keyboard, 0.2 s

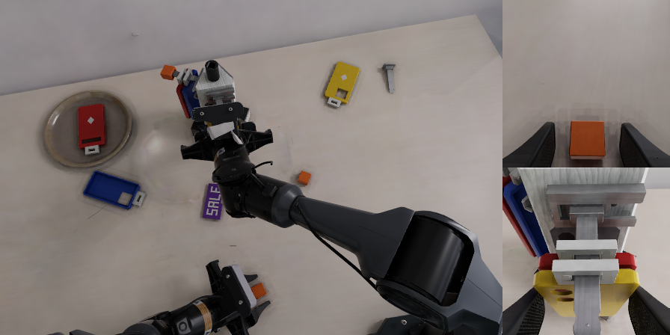R -56 631 343, -17 61 77, 98 1 20, 59. L 8 747 46, 69 64 34, 44 0 -90, 47. Camera 764, 0 92 38, 100 0 0

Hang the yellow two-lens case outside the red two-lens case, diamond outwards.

R> z17 L> x44
